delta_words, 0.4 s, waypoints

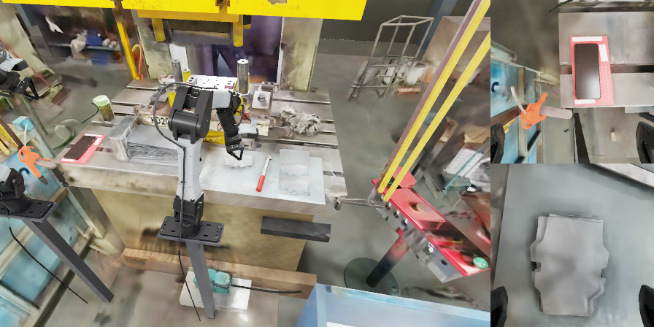R -21 689 812, 27 96 1, 9 -2 -100, 98. L -793 470 843, 7 90 42, 99 -1 -15, 98. Camera 770, 1 69 73, 100 -1 0

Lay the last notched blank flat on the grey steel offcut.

R right 6 down 21 away 4 tipaway 1 cw 4 tipright 5 open 1 L right 0
